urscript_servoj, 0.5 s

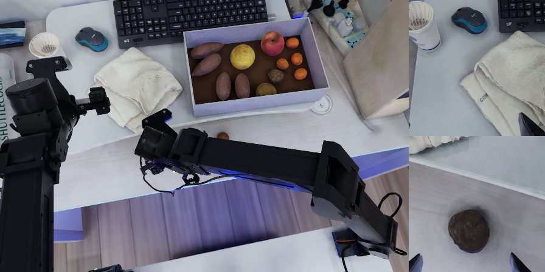R joints 61 130 108 -47 18 39, 297 131 57, 38 14 -92, 32 -95 -1, 68. L joints 3 76 65 -27 3 3, 407 308 217, 75 -3 -67, -3 -100 0, 87. Camera 73 93 821, 31 -6 -95, -18 -98 1
servoj([1.0653, 2.2717, 1.8865, -0.8214, 0.3097, 0.6774]) # right
rq_move(59) # right
servoj([0.0598, 1.3303, 1.1422, -0.4742, 0.0498, 0.0511]) # left
rq_move(2) # left

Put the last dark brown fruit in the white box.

servoj([1.0668, 2.2735, 1.8774, -0.8001, 0.3305, 0.6801]) # right
rq_move(55) # right
rq_move(1) # left
